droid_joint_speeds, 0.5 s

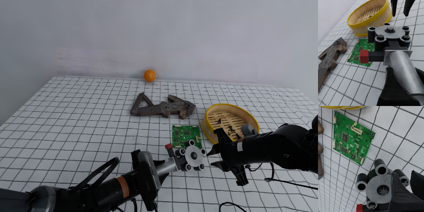R joints 29 73 -41 1 35 101, 241 -152 100, 31 25 -92, -87 -31 -38, 20. L joints -56 90 -20 -6 -43 32, 209 4 91, 55 -73 -41, -82 -36 -45, 29. Camera 23 30 512, 74 -2 -68, 1 -100 4

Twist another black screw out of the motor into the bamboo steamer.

[0.13, 0.02, 0.12, -0.08, -0.19, 0.27, 0.81, 0.00, 0.00, 0.00, 0.00, 0.00, 0.00, 1.00]
